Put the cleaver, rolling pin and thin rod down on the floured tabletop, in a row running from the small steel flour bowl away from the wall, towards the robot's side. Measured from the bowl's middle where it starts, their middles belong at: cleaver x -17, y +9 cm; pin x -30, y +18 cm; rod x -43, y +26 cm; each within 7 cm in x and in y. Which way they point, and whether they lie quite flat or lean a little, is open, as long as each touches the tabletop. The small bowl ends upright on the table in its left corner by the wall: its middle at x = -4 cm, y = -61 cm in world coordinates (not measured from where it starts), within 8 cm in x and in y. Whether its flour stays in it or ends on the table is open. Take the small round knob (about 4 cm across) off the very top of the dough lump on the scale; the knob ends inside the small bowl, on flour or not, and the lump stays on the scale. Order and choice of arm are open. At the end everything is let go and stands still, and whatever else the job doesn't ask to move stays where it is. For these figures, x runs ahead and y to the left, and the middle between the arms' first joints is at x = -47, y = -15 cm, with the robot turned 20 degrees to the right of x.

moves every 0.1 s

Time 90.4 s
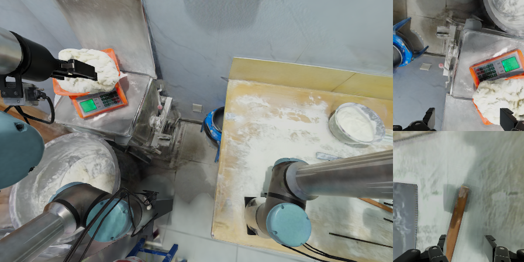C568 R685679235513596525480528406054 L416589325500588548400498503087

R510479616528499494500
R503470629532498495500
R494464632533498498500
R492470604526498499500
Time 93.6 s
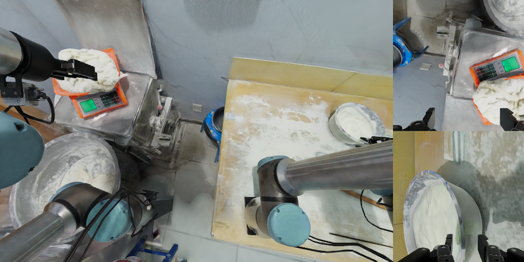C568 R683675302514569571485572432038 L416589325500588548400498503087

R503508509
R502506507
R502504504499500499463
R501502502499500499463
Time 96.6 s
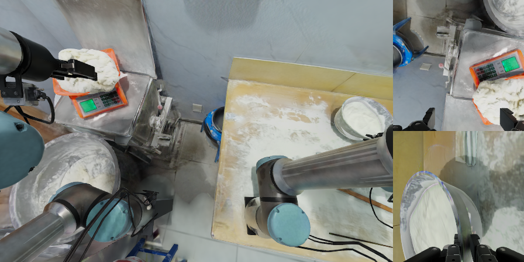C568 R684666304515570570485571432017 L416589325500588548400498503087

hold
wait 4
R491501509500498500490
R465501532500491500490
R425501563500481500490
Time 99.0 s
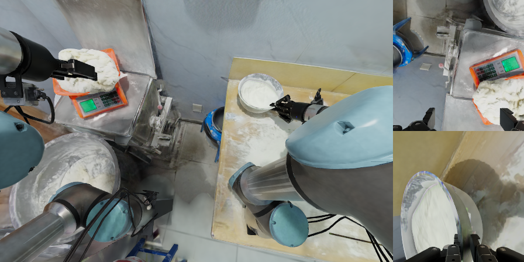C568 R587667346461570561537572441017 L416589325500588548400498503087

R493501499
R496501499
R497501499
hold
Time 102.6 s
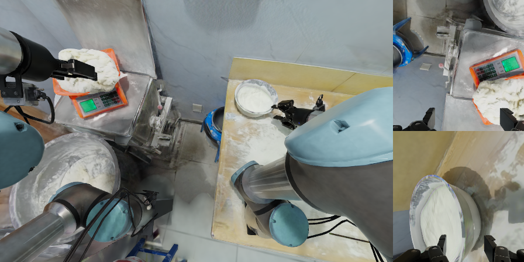C568 R589669340460569560538572442054 L416589325500588548400498503087

R502493498
R501496499
R501498499
hold
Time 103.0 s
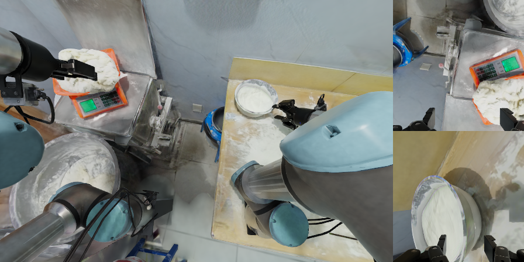C568 R589668339461569560538572442054 L416589325500588548400498503087

hold
hold
R506499502498501500500
R521495506494503499500
R544489513487507497500
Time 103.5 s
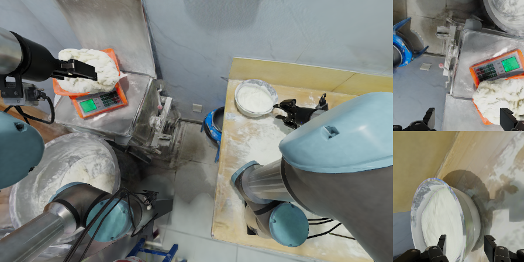C568 R592667340462571559538571440054 L416589325500588548400498503087

R567481519481511495500
R588471525476515492500
R602460529473519490500
R608450530473522488500
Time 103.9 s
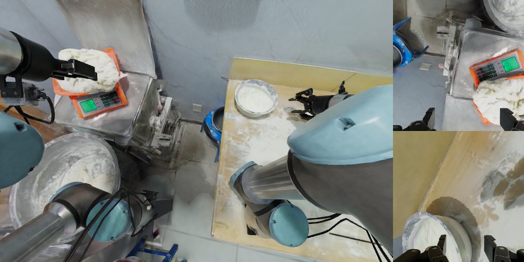C568 R608662344470581551535559427054 L416589325500588548400498503087

R603445528475523487500
R590446524479521488500
R568455518485517490500
R545469512490511493500
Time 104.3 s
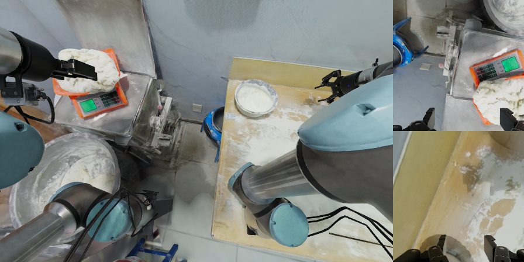C568 R634648350488593536524538411054 L416589325500588548400498503087

R526482508495507496500
R513491505497503498500
R505497503
R502499502
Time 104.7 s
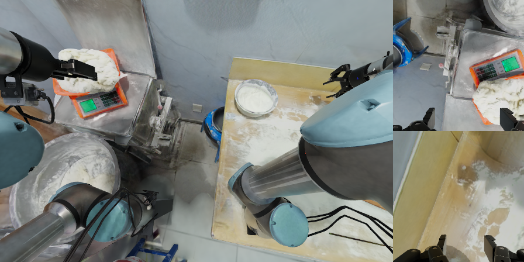C568 R638645351492594533521534408054 L416589325500588548400498503087

hold
hold
hold
L499499502
L496496509497498500500
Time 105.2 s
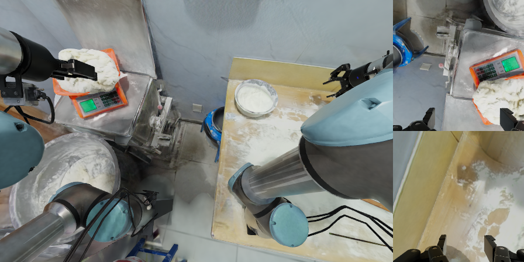C568 R638645352492594533521534408054 L416589325500588548400498503087

L491493520494496501500
L484490534490493501500
L475491549486491501500
L465494563483489500500
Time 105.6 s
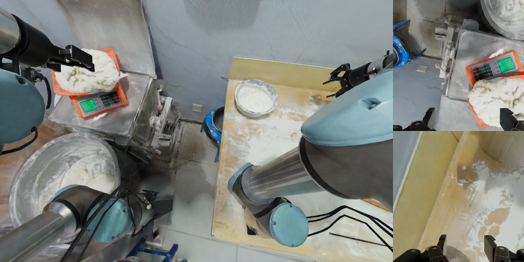C568 R638645352492594533521534408054 L414587330498590543400498499087

L454500575481487499500
L442509583479485498500
L430521587478484497500
L420532586478484495500
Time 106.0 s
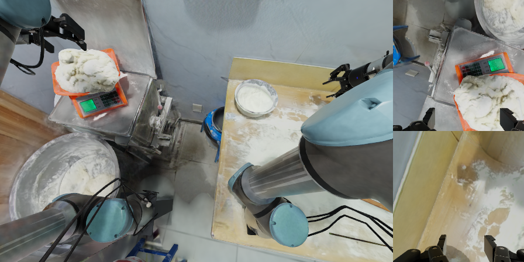C568 R638645352492594533521534408054 L401588351494597525401497487087

L413542580479484494500
L411549571480485493500
L414552558483486493500
L425548545486488494500
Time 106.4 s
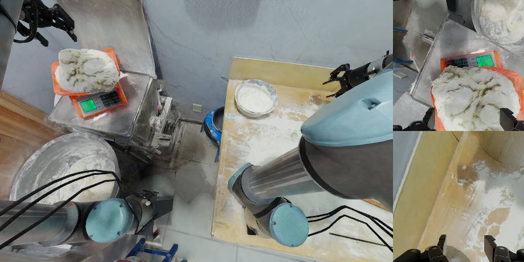C568 R638645352492594533521534408054 L381598369497600507403499475087

L442539531490491495500
L462527519493494497500
L477516511496497498500
L488509505
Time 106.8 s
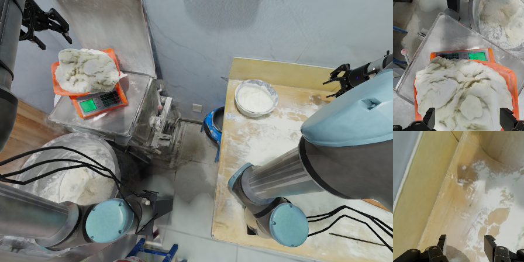C568 R638645352492594533521534408054 L370605375500600501405500469087

L494504503
L497502501
hold
hold
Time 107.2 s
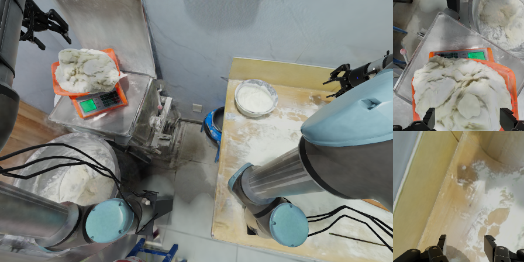C568 R638645352492594533521534408054 L368606375500600500405500469087

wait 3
L499504501500500500495
L496509501500500500495
L495513502500500500490
L494517502500500500490
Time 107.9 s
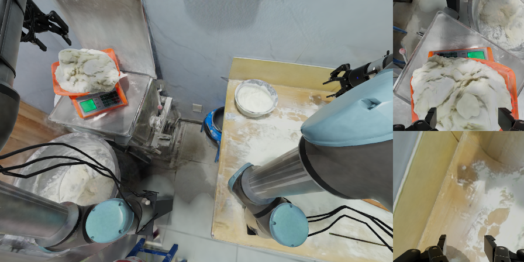C568 R638645352492594533521534408054 L368608376500600500405500469083

L495519502500500500488
L495520502500500500490
L497521501500500500489
L498522501500500500491
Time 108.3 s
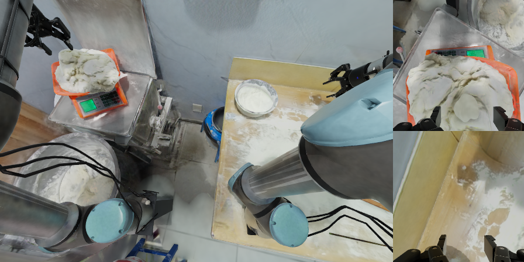C568 R638645352492594533521534408054 L367612376500600500405500469073

L499519500500500500495
L499517500
L499513500
L500510500
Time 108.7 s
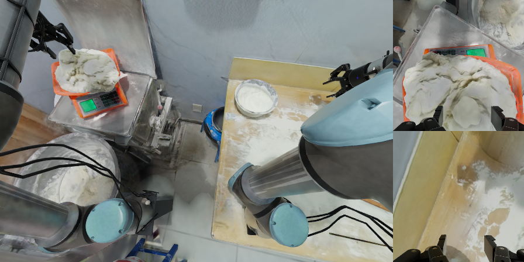C568 R638645352492594533521534408054 L366616376500600500405500469068

L500507500500500500460
L500505500500500500460
L500503500500500500460
hold
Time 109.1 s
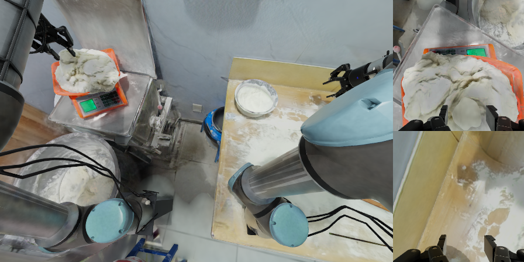C568 R638645352492594533521534408054 L366617376500600500405500469048

L500501500500500500460
L500500500500500500460
L500500499500500500468
L500500499500500500468
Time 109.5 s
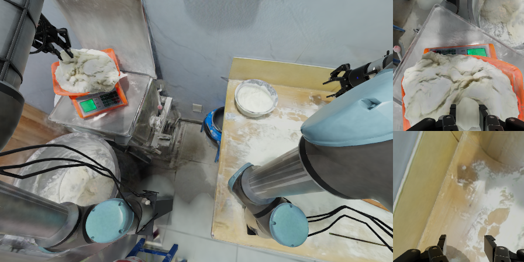C568 R638645352492594533521534408054 L366617376500600500405500469033

L500500499500500500468
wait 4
L500495499
L500489498
L503485496
L505481493
L508480490
L510479488
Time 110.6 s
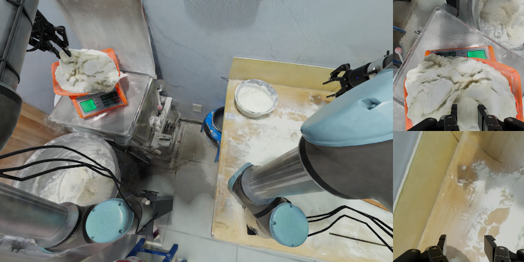C568 R638645352492594533521534408054 L367615375500600500405500469029

L512481488500500501471
L514481487500500501472
L514483486500500500472
L515484486500500500472
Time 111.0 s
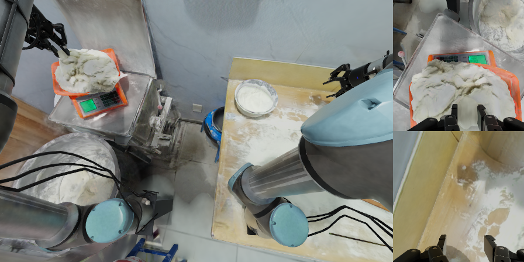C568 R638645352492594533521534408054 L370610372500600500405500469028

L515484485
L515484485
L515484485
L515484485
